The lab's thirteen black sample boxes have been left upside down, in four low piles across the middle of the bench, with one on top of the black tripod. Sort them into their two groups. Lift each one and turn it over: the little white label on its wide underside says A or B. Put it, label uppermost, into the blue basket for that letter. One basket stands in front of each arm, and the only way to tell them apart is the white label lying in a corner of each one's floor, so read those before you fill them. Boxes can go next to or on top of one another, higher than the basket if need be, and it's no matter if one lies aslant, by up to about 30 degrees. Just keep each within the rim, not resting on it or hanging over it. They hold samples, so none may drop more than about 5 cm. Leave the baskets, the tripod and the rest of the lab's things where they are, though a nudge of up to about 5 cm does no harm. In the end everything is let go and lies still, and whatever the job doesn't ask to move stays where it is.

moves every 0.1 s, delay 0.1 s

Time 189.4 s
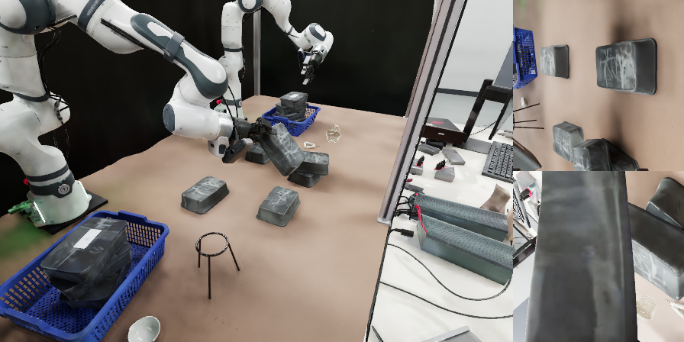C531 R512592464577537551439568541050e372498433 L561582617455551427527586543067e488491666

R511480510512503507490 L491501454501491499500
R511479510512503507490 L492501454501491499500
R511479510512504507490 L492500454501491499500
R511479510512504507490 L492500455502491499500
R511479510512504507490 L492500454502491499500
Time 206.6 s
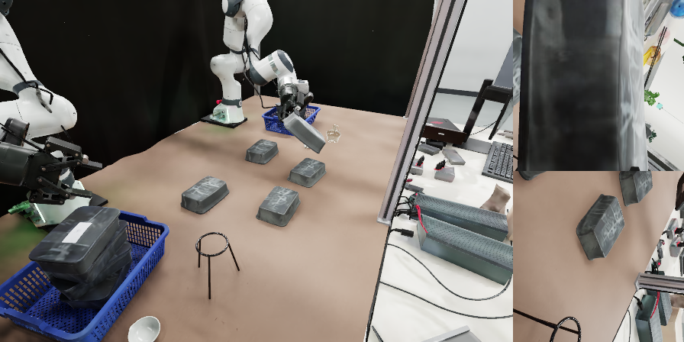C531 R414583378578550538544413522067e317489447 L533592499499535406560426471058e485497634

R535502528 L499483489501499514490
R534501526500498502500 L500484489501499513490
R535501527 L500484489501499513490
R535501527500498501500 L500484489501499514490
R534501527 L500484489501499514490
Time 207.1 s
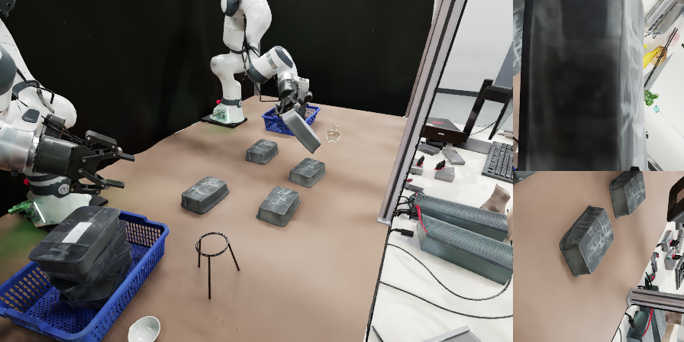C531 R427583389577549541543413523067e317489447 L531588497495535407573437472058e484496635

R535502527500498501500 L500484489501499514490
R536503528 L499484489501499514490
R536503526500498502500 L499484489502499513490
R537504527500497502500 L499484489502498513490
R539505527500497502500 L500483488502498514490
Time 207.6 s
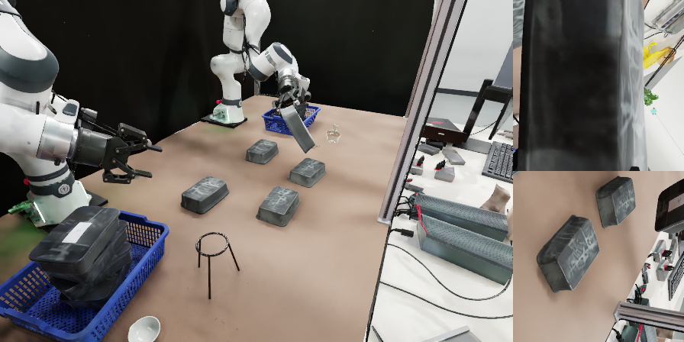C531 R440583402576548543541412525067e318489447 L528583494492536407584452474058e484495636

R540506525501497502500 L500484489502498514490
R542507525501497502500 L500484489502499514490
R546508524501497502500 L500484489502499514490
R547508522501497502500 L500484489502499513490
R549508524501496501500 L500484489502498513490
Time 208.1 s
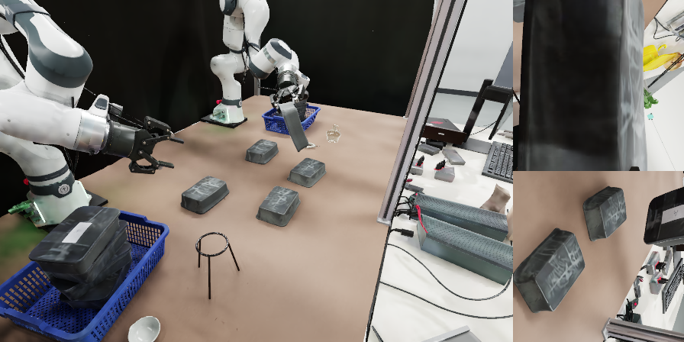C531 R450583412576548545541412525067e321488446 L526579492489536407591465475058e483495636

R551508525501496501500 L499484489502498514490
R550508524500496501500 L499484489503499514490
R551509525500496501500 L499484489503499514490
R551509525500496500500 L500484489503498513490
R549509524500496500500 L500485489503498513490
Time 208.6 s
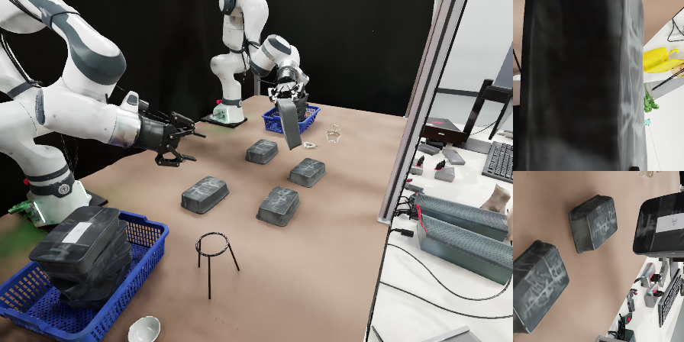C531 R463584423574547548540412525067e328487442 L524574490485536408596481478058e482495636

R540509517499496500500 L502488491502499510490
R537508514499496500500 L502490491502499508490
R534507512499497499500 L503491492502500507490
R533506511 L502491492502500507490
R531507511 L503491492502500507490
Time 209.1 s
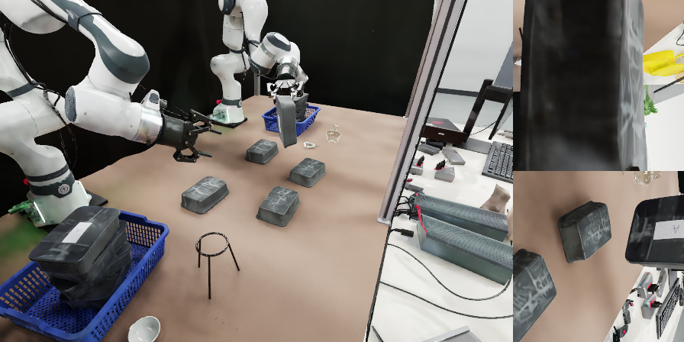C531 R471584429573547549540412526067e335487440 L523571488484536408598492480058e482495637

R529507510500497499500 L503492493502500506490
R527507509500497499500 L503493493501500505490
R525507507 L503493493501500504490
R525507507 L503493494501501504490
R525507507 L503493493501501505490
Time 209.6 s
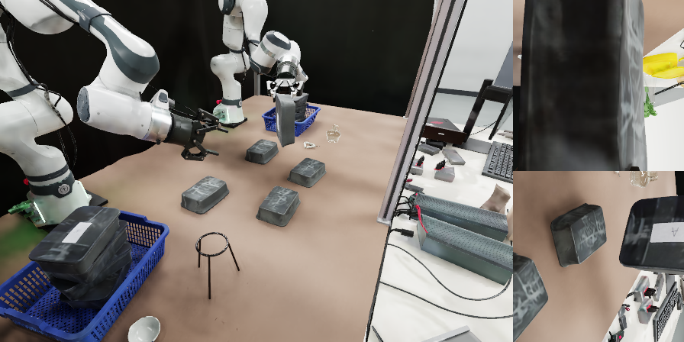C531 R475585432572547551539412526067e338487438 L522570487483536408598496480058e482495637

R524506507 L503493494501501504490
R521506505 L503494494501501503490
R519506504 L503495494501501503490
R517506502 L503495495
R517506502 L504495495
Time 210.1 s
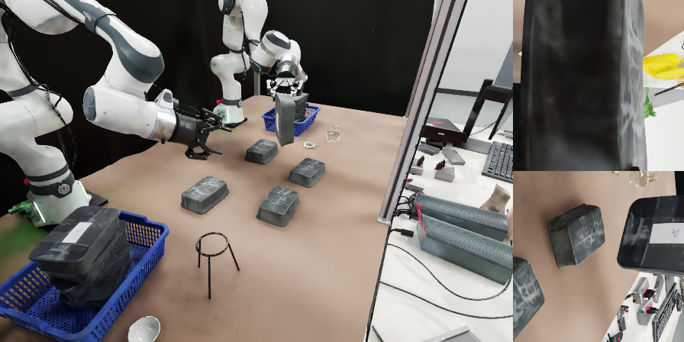C531 R477585433572547551539412526067e340488438 L522570487483536408598498481058e482495637

R517506502 L504495495
R517506502 L504496495
R515507501 L503498496
R511507500 L501501497
R506506499 L500503497
